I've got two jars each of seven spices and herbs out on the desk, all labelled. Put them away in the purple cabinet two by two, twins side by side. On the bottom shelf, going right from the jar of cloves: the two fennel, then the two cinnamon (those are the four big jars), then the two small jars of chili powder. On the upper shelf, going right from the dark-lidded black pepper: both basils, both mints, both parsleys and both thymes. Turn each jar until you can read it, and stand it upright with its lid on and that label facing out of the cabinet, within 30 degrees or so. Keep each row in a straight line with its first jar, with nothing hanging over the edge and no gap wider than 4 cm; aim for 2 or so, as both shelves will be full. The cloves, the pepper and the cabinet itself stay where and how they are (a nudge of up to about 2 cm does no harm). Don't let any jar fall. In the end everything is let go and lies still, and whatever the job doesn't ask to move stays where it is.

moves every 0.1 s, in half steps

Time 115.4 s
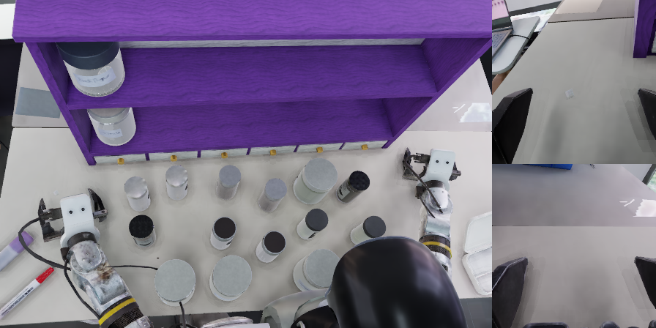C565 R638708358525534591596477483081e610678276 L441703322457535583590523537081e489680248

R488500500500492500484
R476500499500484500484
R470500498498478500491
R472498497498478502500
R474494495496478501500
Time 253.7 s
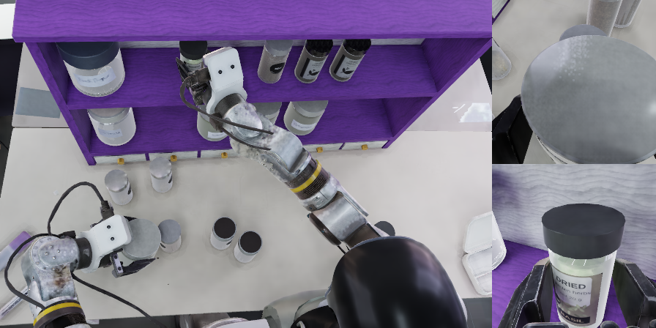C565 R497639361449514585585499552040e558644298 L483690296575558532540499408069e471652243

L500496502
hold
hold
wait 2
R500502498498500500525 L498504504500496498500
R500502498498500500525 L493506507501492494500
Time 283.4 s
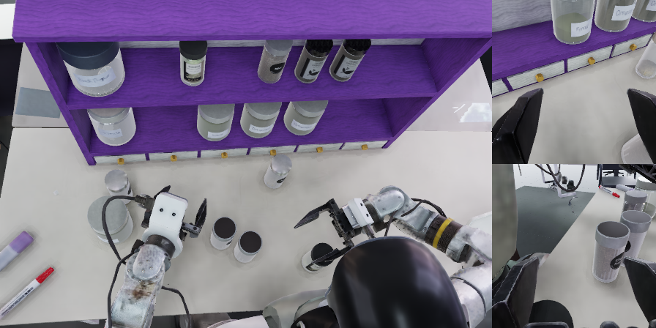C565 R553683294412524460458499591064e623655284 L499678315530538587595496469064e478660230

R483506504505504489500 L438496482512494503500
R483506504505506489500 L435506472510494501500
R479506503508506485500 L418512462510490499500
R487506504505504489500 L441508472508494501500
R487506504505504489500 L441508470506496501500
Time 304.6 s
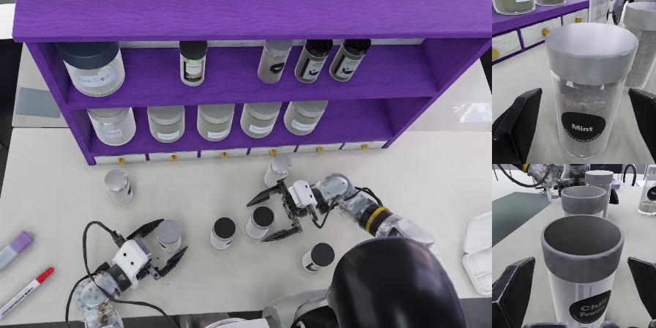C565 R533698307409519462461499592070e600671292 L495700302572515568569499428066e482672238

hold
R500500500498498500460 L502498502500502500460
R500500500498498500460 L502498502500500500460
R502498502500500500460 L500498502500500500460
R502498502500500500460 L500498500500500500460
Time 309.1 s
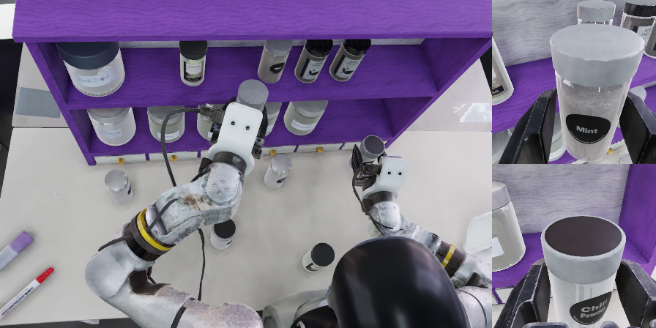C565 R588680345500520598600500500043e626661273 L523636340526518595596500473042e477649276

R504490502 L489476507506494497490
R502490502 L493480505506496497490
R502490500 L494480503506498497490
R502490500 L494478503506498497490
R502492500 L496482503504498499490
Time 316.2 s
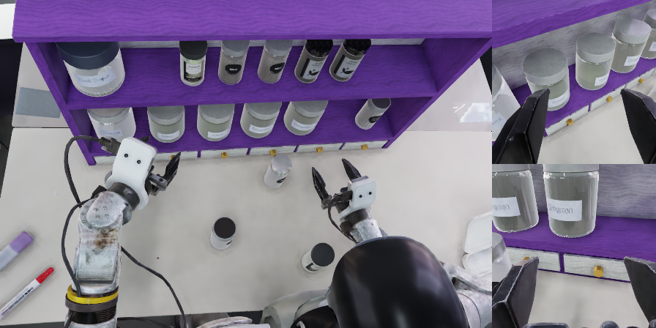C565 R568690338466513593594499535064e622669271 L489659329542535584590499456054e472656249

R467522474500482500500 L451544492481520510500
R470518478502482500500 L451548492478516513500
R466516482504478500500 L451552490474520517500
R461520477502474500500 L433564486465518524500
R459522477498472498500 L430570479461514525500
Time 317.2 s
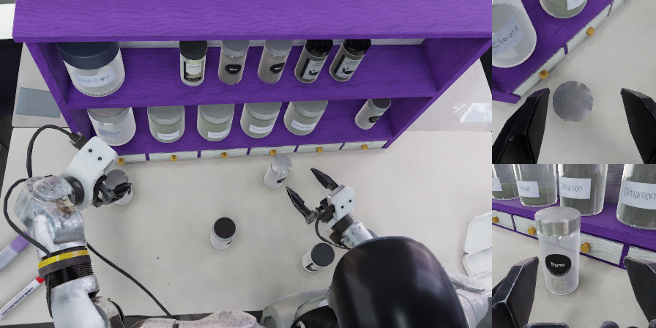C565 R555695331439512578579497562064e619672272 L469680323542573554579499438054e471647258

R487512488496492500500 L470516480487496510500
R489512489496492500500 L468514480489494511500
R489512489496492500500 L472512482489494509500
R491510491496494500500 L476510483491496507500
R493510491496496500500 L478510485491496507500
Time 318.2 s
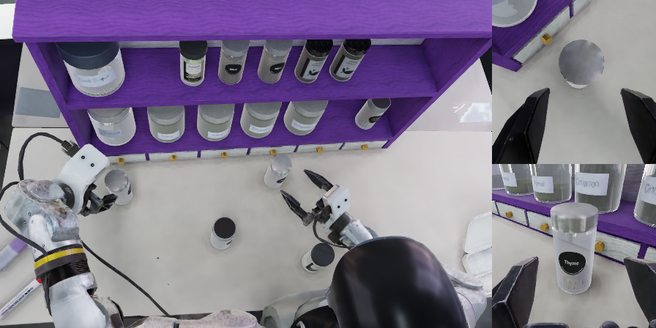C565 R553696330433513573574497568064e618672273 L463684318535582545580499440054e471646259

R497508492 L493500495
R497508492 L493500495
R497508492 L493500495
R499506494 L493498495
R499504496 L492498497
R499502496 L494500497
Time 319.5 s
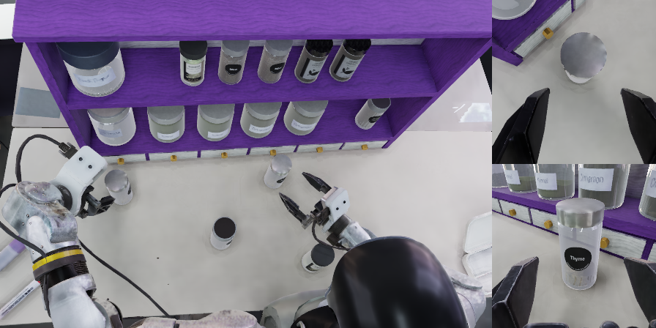C565 R551697329433514573573499568064e618673273 L462685317534583545580499441054e471646258

R481510524
R478514530
R478516531
R483514526
R487514523
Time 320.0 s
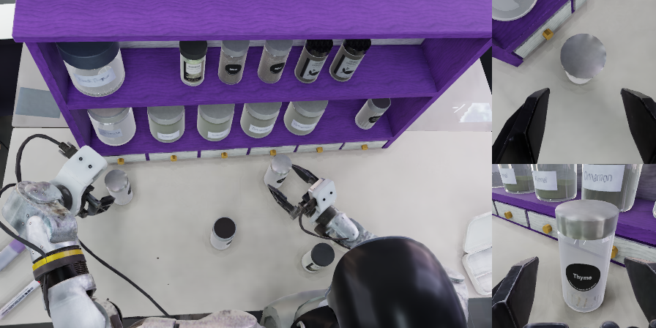C565 R546699334432514572573498568064e612675277 L462684317534583545580499441054e471646258

R492510519
R492508517
R492506515
R492506515
R492506515
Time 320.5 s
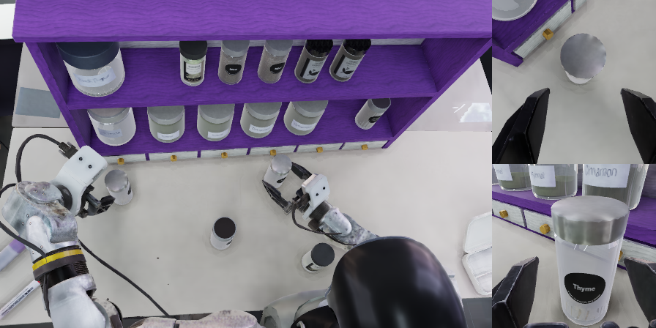C565 R543700337433514573573498568064e609677279 L462684317534583545580499441054e471646258

R494504513
R499500508
R501498506
R501498504
R501498504
R501498504
R501498504
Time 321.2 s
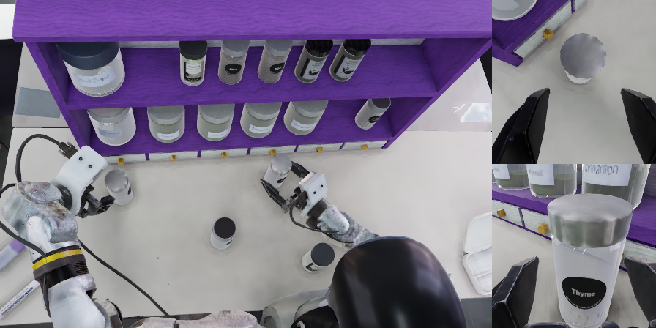C565 R543701338433515573573498568064e608677279 L462684317534583545580499441054e471646258

hold
hold
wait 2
R500498500500500500460 L501506504500500500511
R500498500500500500460 L505510509500500500511
R500498500500500500460 L507516511500500500506
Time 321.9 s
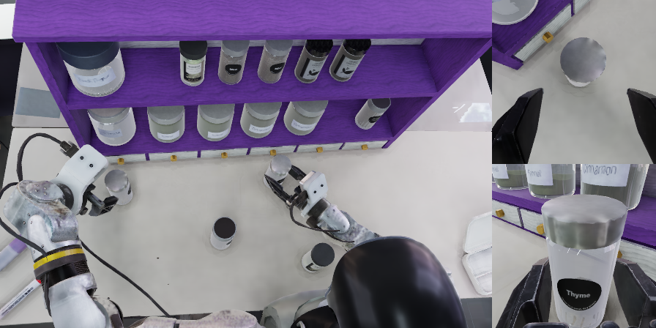C565 R543701338433515573573498568042e608677280 L462685318534582545580499440064e471646259

R498498500500500502460 L507520509
R498492500500500502460 L507522511
R498486500500500502460 L509520511
R498480500 L512528516
R498474500 L514532518
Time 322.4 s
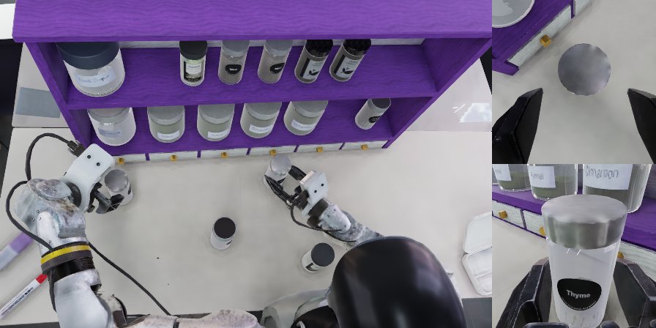C565 R543699338432515572573498569042e609676280 L465689321535582546580499441065e471649260

R500470502 L517536522
R500468502502502500490 L515538522
R496460501502504502490 L513538522
R496454501502506502490 L513538522
R494446501500508502490 L508524515
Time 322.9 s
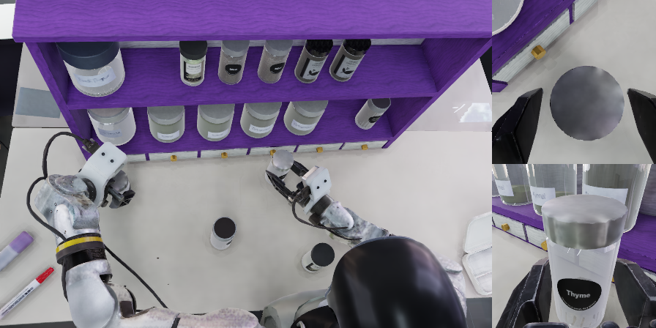C565 R543693338434515574574498567042e611673281 L468696325535582545581498441065e473653264

R492440501500510502490 L503514506
R490428501500516502490 L502506502
R488418500502520502490 L504504502
R490426501502518502490 L504504502
R492426499502528502490 L504504502
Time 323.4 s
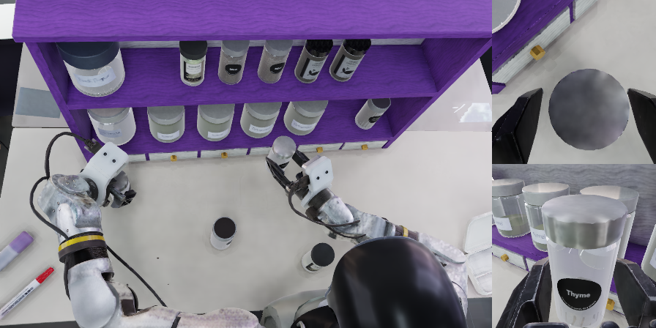C565 R540678338444515581582498557042e610670286 L468697326534582545581499441065e473654265

R492422501500538502490 L502502502
R494440499500528502490
R506454501500532500490
R516460504500540498490
R526438503502536500490
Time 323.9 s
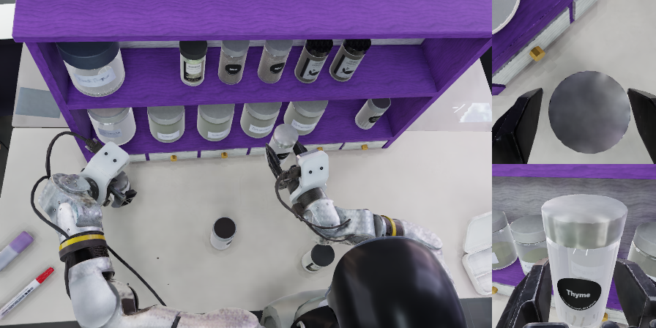C565 R539665338465515592593499535042e602670293 L468697326534583545581499441065e473654265

R544432503502528500490e480490518
R556432503500522500490e496484514
R558432505500516502490
R557434511502512502490
R557444513500512502490
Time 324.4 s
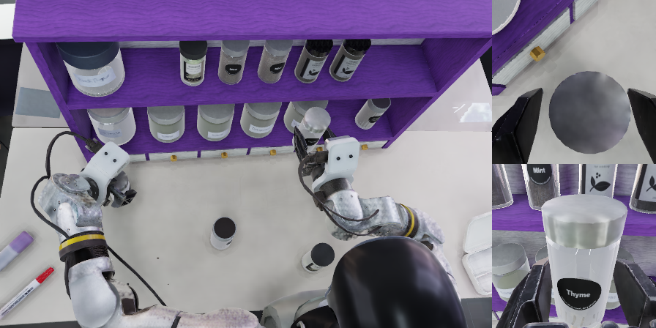C565 R550652339478515596597499522042e602665296 L468697326534582545581499441065e473654265

R543456511500510502490
R537464511500508502490
R531472512500508502490
R529476514500508502490
R523480513500506500490
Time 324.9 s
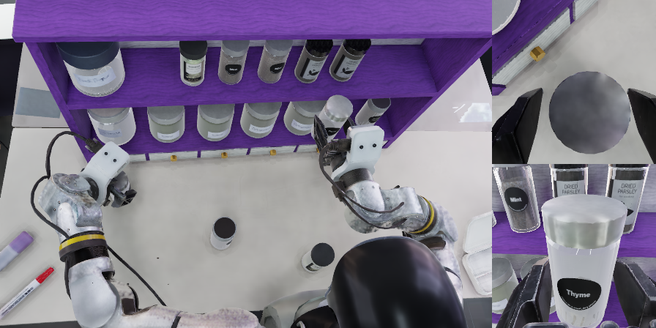C565 R556645341482515597598499519042e605660298 L468697326534582545581499441065e473654265

R523484513500506500490
R519484510500506500490
R519484510500506502490
R519486512500506502490
R521486513500508502490
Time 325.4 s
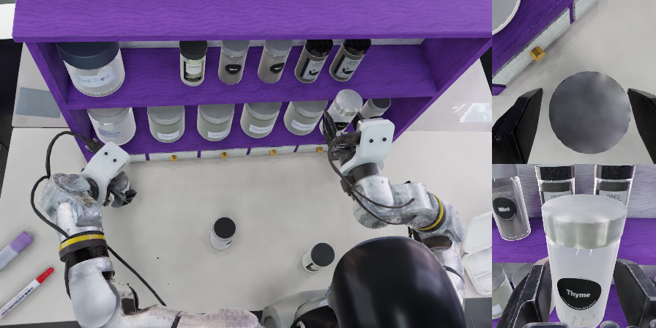C565 R560642342484515597599499517042e607658298 L468697326534582545581499441065e473654265

R515490510500506500490
R511492507
R509496507
R509496507
R509496507
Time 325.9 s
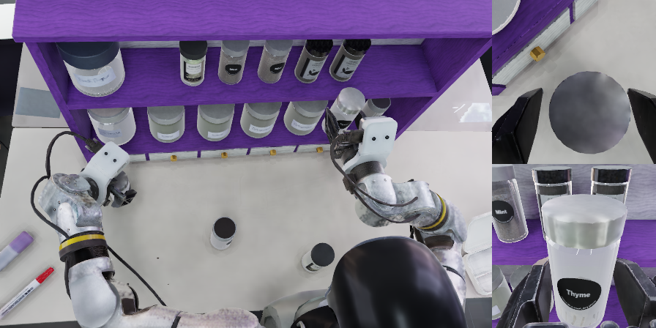C565 R560642342484516597599499516042e607657298 L468697326534582545581499441065e473654265

R507496507
R505496507
R503498504
hold
hold
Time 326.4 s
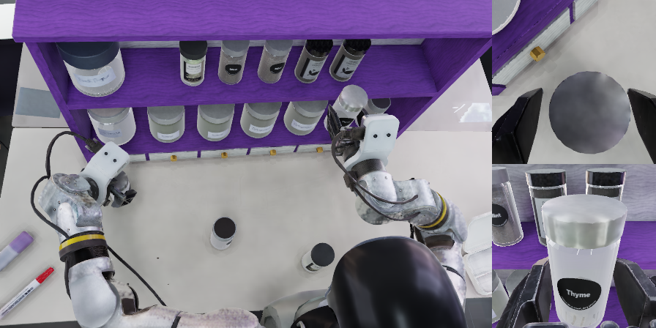C565 R561641343486515598599499515042e607657298 L468697326534582545581499441065e473654265

hold
hold
R508494503 L500500500500500500460
R515488506500502502490 L500498500500500500460
R525482509500504502490 L500498500500500500460
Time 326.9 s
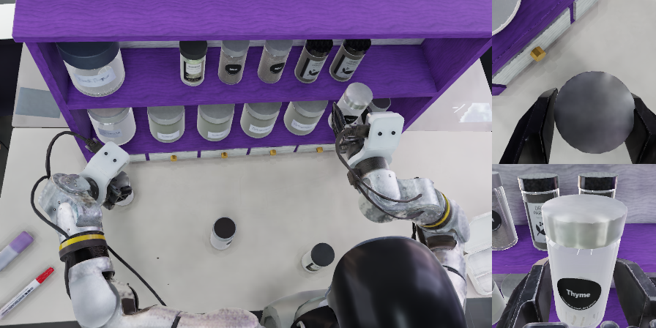C565 R563640344488515598599499513042e609656298 L468697326534582545581499441042e473654265

R527478511 L500498500500500500460
R534472516500504500490 L504490499500500500460
R540470519500506500490 L506484497500502500460
R545468524 L518478498500506500490
R547470526498504500490e532468484 L532476502502510498490
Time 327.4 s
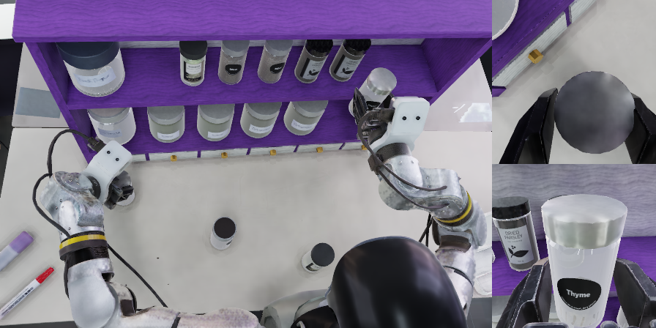C565 R572634348491514599600499509042e613651296 L470695326534583544579500439042e473653265

R541478525e526476485 L556476507502512498490
R531488522 L571478509502512498490
R522494519 L579480510502510500490
R525500523 L582482506500506500490
R523504525502498500490 L584484503
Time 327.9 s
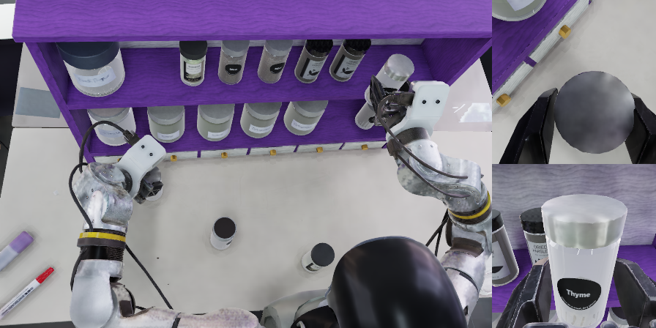C565 R577632353491515598600499509042e617649294 L485692327537583542575500433042e473652264

R523508527 L587484501500504498490
R518502518 L564490500
R516496516 L561490498
R516494516 L567490494
R520496519500504502490 L586488493
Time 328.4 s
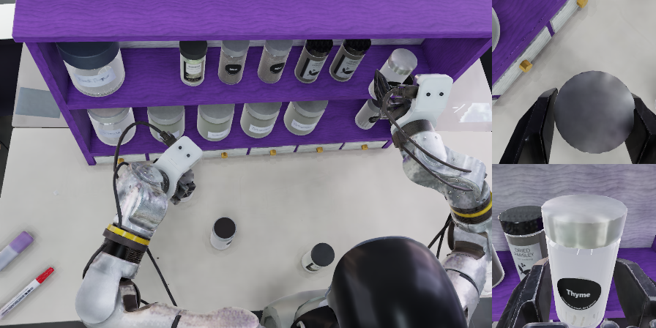C565 R581634358490515598600499510042e618650293 L501690327539583540573499432042e474654267

R516498514e496504503 L561488496e515524522
R510496513e496504503 L556494489e518530520
R506496517 L560498485
R509496521502498498490 L575502477
R504498515 L555500483
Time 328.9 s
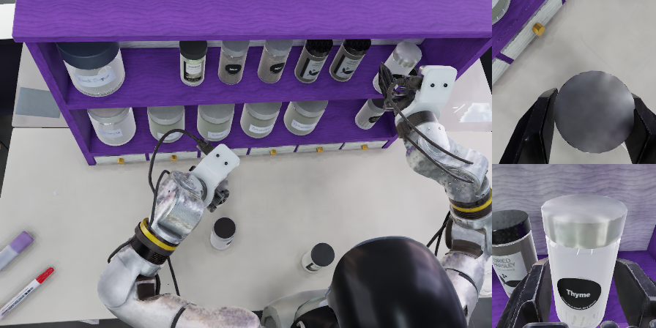C565 R583634361491516598600499509042e617650293 L517690323540583540573498431042e480661273

R499502522502490500490 L551504480502502500490
R497504528502486500490 L547508480
R498506530502486500490 L555510477
R497504526502486500490 L549514476499506496490
R497500522504488500490 L541518479498506498490
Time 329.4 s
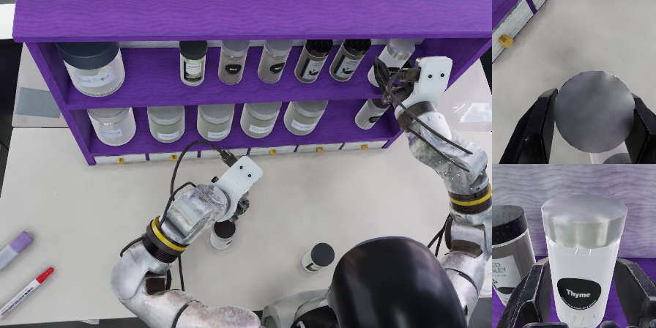C565 R582637367481516597598500519042e617650293 L526692320539582541572500431042e483665275

R498498518502490500490 L533520480498506498490
R498494514504492500490 L531516480498508498490
R499494510504494500490 L520510486
R499494510504494500490 L517508492e490490497
R499498510504494500490 L513510494e486484496
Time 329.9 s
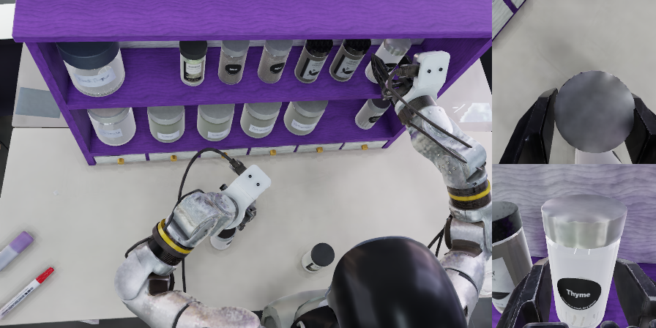C565 R581638370476517596597499524042e617650294 L529695317540583540570500429042e484666275

R499498510502494500490 L513510492
R497498510504494500490 L515508494
R497504510 L508508497
R495502507504496500490 L506508497e486482496
R496500503 L504506497e486482496
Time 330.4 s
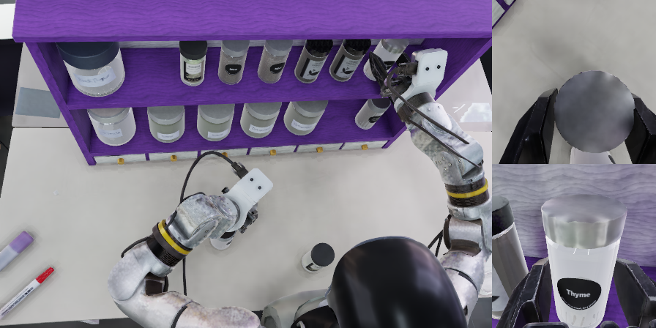C565 R581639372473515595596499527042e616650294 L530697317540583540570500429042e482664274

L504504497
L512500498
L506500497
L506498499
L504498499
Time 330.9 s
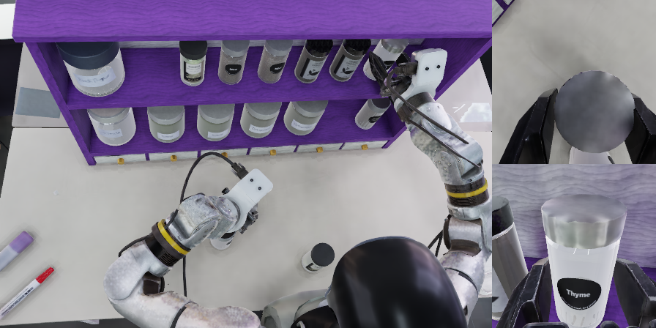C565 R581639372473515595596499527042e616650294 L530697316541582539570499429042e481663274

hold
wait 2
L500500500500500500524
L500498500500500500524
L500498500500500500521
Le492482503
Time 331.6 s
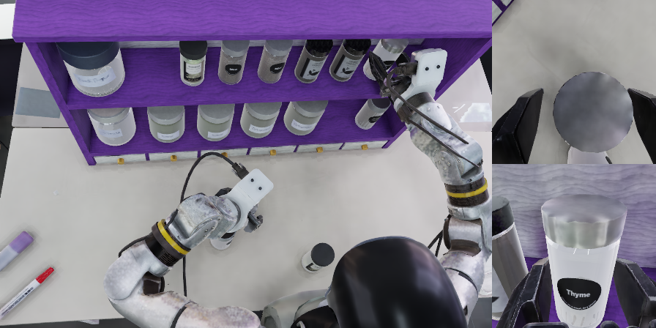C565 R581639372473515595596499527042e616650294 L531697316541582539570499428064e481662274

L500488500e489472505
L500478498
L503466494498502500500
L499458494498504500500
L497438492500508498500
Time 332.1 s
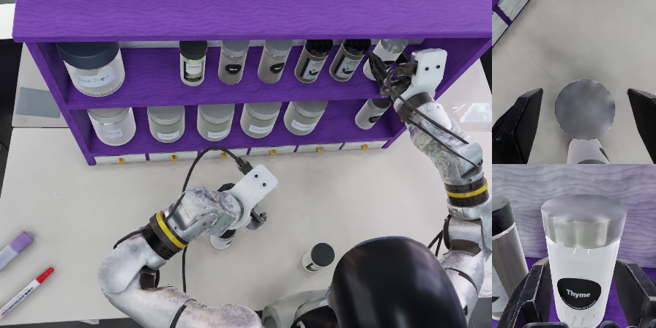C565 R581639372473515595596499528042e616650294 L531689316543582539568500426065e479656276

L495426489500512496500e482434502
L509428479503524492500e481438494
L518440470505532489500
L535468462508540483500
L534480470514538482500
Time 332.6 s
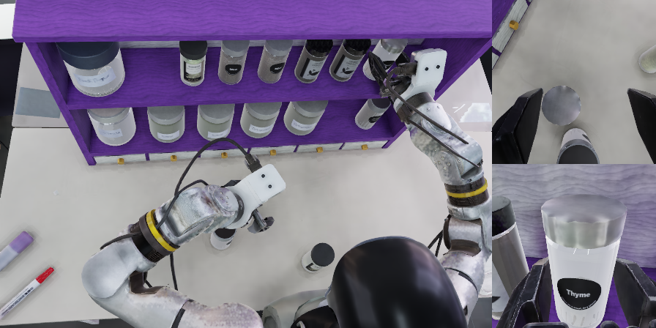C565 R581639372473515595596499528042e616650294 L535677310557576530550496413065e476648274

L538496471517536478500
L538502472519532474500
L540508473520530470500
L542510471520528466500
L542518467521522464500
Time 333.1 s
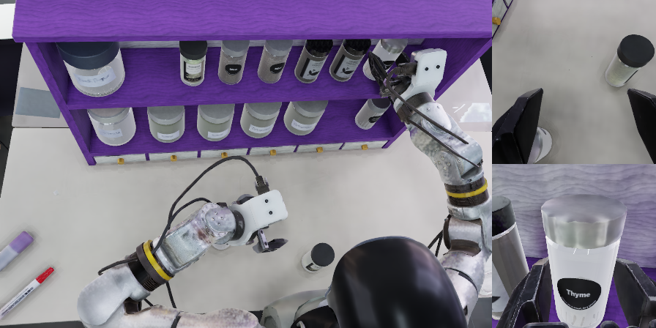C565 R581639372473515595596499528042e616650294 L544680302579558521529496404065e475657264

L545526459519518460500
L546536455519506462500
L542540457517496464500
L530530468513492475500
L521528474512490481500
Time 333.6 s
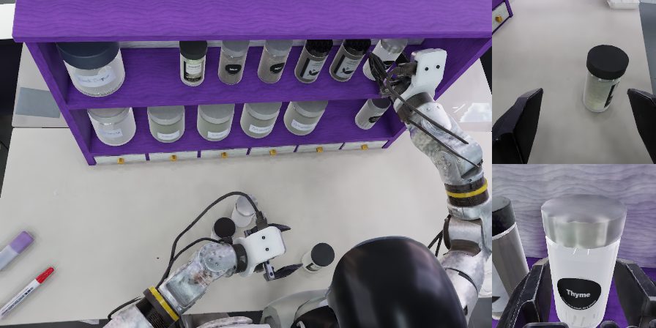C565 R581639372473515595596499528042e616650294 L552688293591533527529498404065e478669249

L519528474510490485500
L520530472506488485500
L517526476506490487500
L515518480503494490500
L513514479503498490500
